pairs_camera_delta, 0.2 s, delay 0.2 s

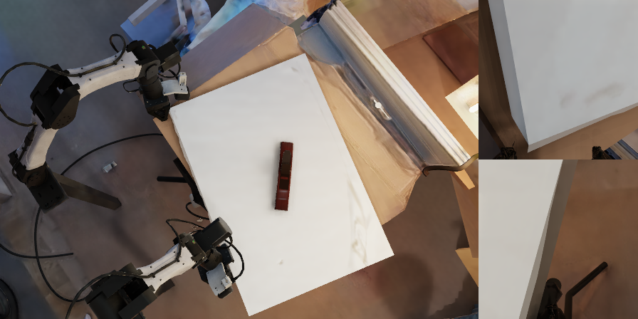R -24 325 1375, 52 56 65, -80 59 13, 0. L -227 -135 1437, 15 60 79, 26 75 -61, 36. Camera 1406, 0 -18 -98

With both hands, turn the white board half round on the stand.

R: position x=+29 y=-14 z=-15 rotation rx=+1.9 ry=+5.1 rz=-1.1 | L: position x=-5 y=+9 z=-9 rotation rx=+0.6 ry=-2.2 rz=-0.4 grip=-1
